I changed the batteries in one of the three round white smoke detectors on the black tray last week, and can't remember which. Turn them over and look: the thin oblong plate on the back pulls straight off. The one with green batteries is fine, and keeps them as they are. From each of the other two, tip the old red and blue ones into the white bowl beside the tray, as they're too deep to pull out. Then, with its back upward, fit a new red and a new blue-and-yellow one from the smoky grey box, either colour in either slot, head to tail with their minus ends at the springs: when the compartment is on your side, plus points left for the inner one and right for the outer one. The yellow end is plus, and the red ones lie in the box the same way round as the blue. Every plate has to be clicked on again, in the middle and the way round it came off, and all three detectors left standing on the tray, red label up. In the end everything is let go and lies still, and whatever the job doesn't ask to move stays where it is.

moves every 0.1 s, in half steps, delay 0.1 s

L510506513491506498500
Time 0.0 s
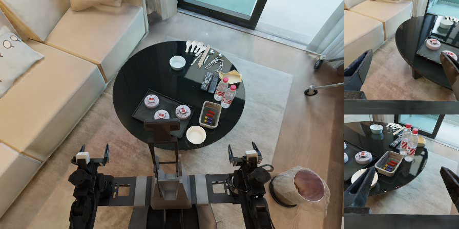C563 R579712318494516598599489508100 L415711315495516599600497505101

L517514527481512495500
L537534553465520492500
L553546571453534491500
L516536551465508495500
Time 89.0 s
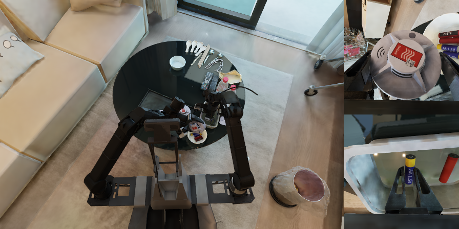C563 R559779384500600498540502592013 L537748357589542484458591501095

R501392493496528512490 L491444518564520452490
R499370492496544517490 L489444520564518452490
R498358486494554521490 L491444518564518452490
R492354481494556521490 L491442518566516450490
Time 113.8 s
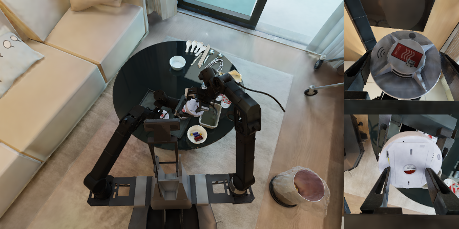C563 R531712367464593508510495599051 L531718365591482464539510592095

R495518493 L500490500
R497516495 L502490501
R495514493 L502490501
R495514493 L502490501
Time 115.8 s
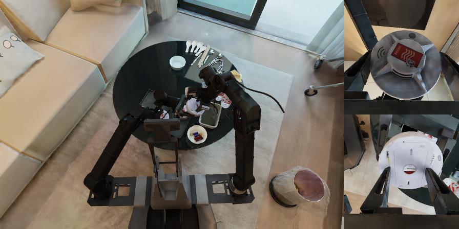C563 R531709366465593507509496600051 L532715365591481463539508592095

L499510502
L497506500
L497504500
R500498500500498500519 L499504502
R500498500500498500519 L499504502
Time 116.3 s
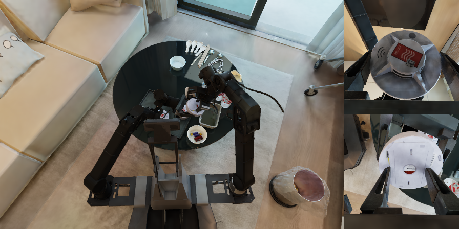C563 R531710366465594506509497600053 L531715365591481463539508592095

R500498500502500501515
R499500504
R499500504 L504498495
L502496497
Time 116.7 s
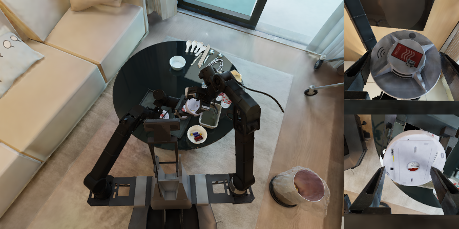C563 R531710366465593505509497600068 L531716366591481464538510592095

L502496497
R502494501 L501498496
R504488501 L501500496
R520476501500504500500 L500498500
R536466503500508497500 L499498502497500500490
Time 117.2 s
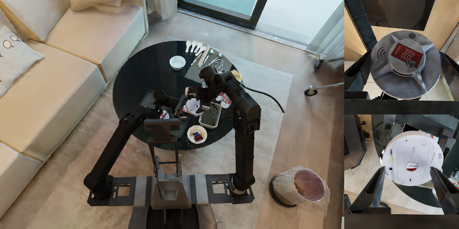C563 R532708366465593506509497600068 L531716365591481464538509592095

R568472514501520496500 L492504517481490505490
R592482523501528496500 L485510532466482511490
R586494518501526496500 L471518549442474515490
R565500511501520496500 L459524564428464517490
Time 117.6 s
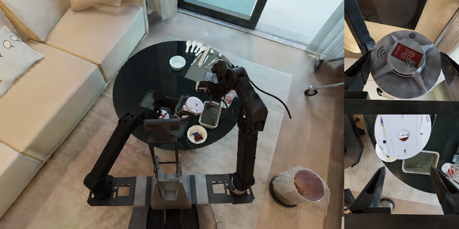C563 R548703369469594512525496597068 L529717370596480478528535590095

R532502505500510497500 L452530567422460514490
R512502502 L451534561418460509490
L451534555421458503490
L450536552422456499490
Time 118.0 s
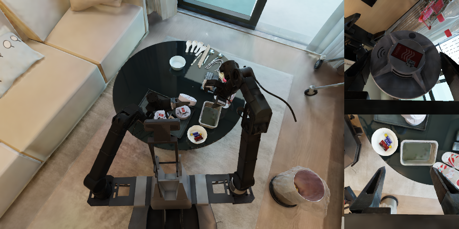C563 R551703370470595513528495596068 L521724383597485518501581559095

L450536552424454493490
L450536550426452487490
L448536548431450481490
L448536546435448476490
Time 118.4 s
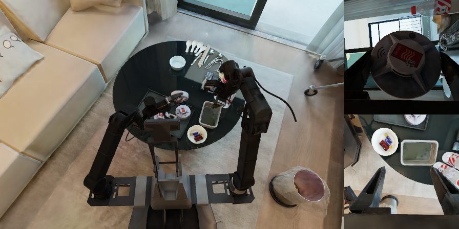C563 R551704370470595513528496596068 L511732394583497556499600506095

L446534542438444468490
L447532537443444465490
L445534533449442462490
L440536534453440457490
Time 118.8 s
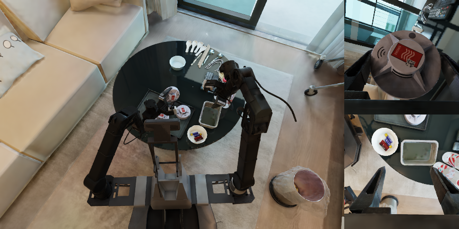C563 R551703370470595513528496596068 L499739403553511584530590470095

L439540531458440453490
L438546530461438453490
L441550529466436450490
L442552531470436448490
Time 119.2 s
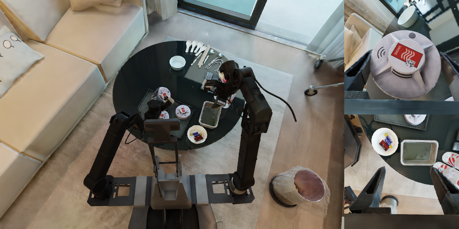C563 R551704370470595513528496596068 L485749409517525595574561471095

L442558531474438446490
L441562532475436444490
L435568533480434445490
L433566533483434448490
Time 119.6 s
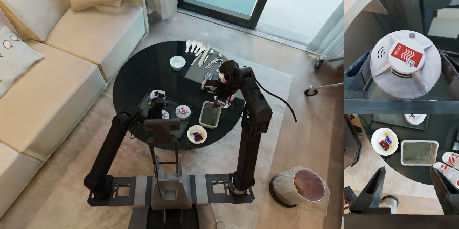C563 R551704370470595513528496596068 L474762414487543590598521504095

L445566527490446458490
L455564521494458469490
L474558513497476485490
L487550507498490496490
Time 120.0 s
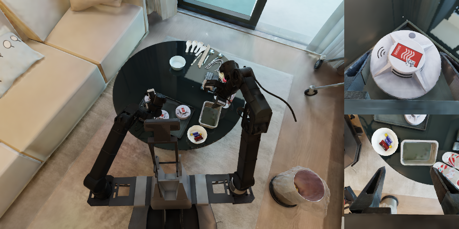C563 R551704370470595513528496596068 L465774417473553581595499532095

L493534505
L495520503
L495510503
L495506503
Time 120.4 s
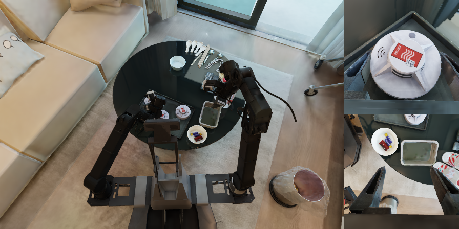C563 R551704370470595513528496596068 L465778417472553580594498534095

L493504502
L493504502
L493504502
L494504501
L496504502
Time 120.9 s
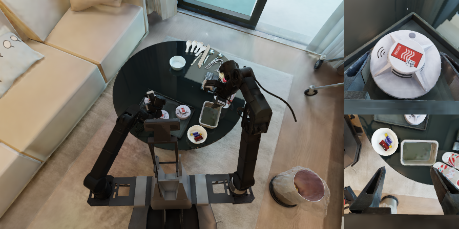C563 R551704370470595513528496596068 L465778418472552580594498534095

L497504500
L498504499
L498504499
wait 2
L498502499500500500514
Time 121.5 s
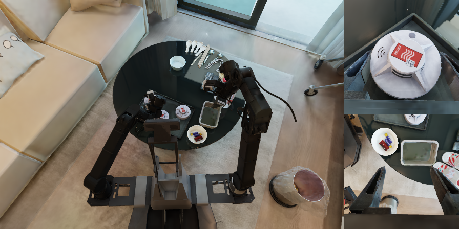C563 R551704370470595513528496596068 L465778418472552581594497534095

L498502499500500500506
L498502499500500500505
hold
L503496500
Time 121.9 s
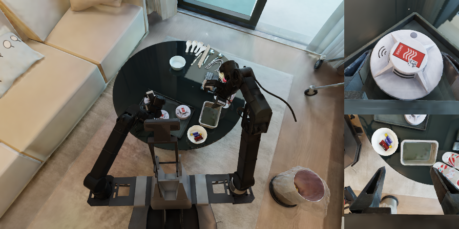C563 R551704370470595513528496596068 L464779418472552580594497535099

L503496500
L504494498
L505494494
L507484482
L513474474
L513452467
L512436463
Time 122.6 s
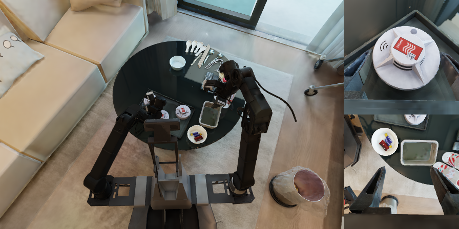C563 R551704370470595513528496596068 L465776414472553580594498535099

L503422458
L495418455
L490436461
L491454470
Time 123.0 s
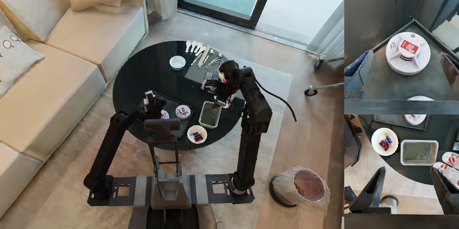C563 R551704370470595513528496596068 L465761406472552581594497534099

L495476483
L499494492
hold
hold
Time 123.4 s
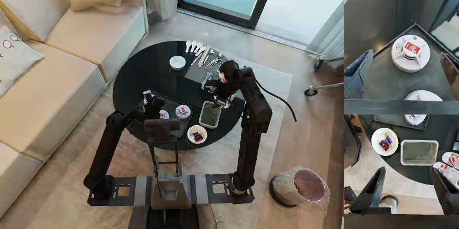C563 R551704370470595513528496596068 L464758404472552581594497534099

hold
hold
hold
hold
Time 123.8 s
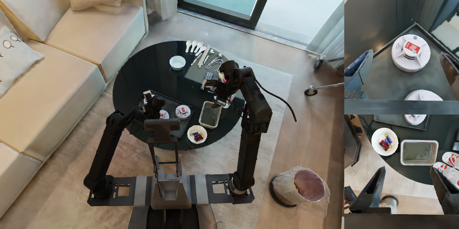C563 R551704370470595513528496596068 L464758404472552581594497534099

hold
hold
hold
hold
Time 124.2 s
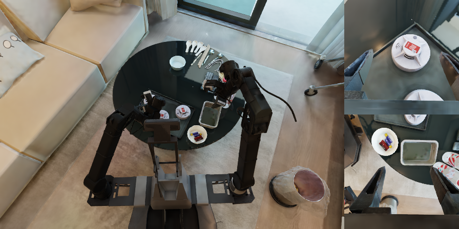C563 R551704370470595513528496596068 L464758404472552581594497534099

hold
hold
hold
hold
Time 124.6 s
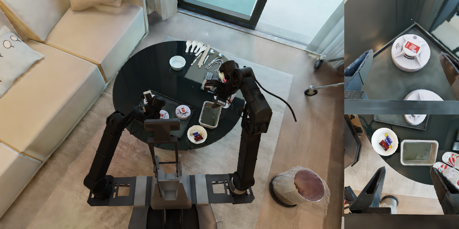C563 R551704370470595513528496596068 L464758404472552581594497534099

done
